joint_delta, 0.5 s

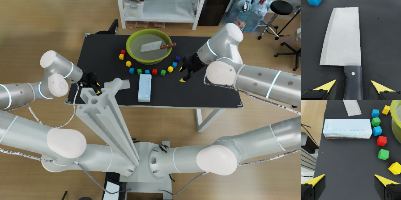R joints 25 -9 -5 131 -24 42 -51, 486 -224 173, 0 50 -86, 100 -1 -1, 69. L joints 21 -10 6 128 34 58 78, 458 331 38, 10 -43 -90, -97 -22 0, 50. Camera -100 -32 959, 46 0 -89, 2 -100 1

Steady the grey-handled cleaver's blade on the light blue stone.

R500500500500500500500501 L504479503496510516491499
